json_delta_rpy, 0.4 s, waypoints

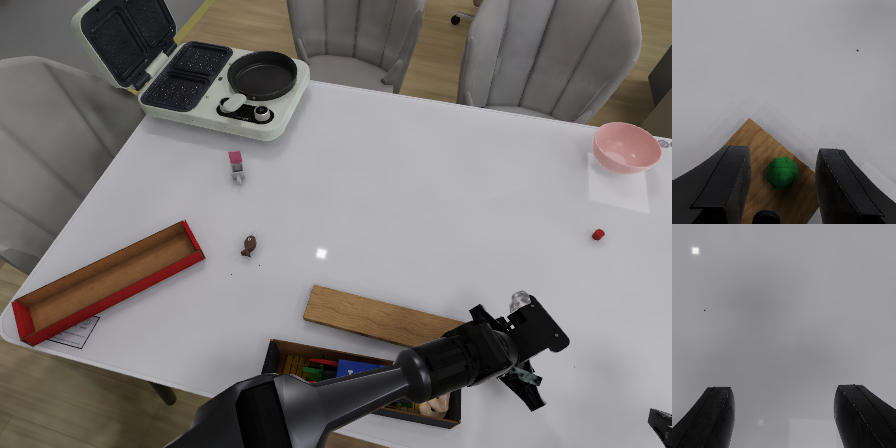R 279 -422 116, 50 0 -86, -2 -100 -1, 51. L 356 -231 38, 35 -50 -79, -82 -57 0, 30. Camera 105 -3 695, 54 12 -83, 22 -97 0

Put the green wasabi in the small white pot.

{"right": {"position": {"x": 0.2, "y": 0.0, "z": -0.1}}, "left": {"position": {"x": 0.8, "y": 1.6, "z": -6.3}, "rotation": {"roll": 1.3, "pitch": 0.8, "yaw": 0.0}}}
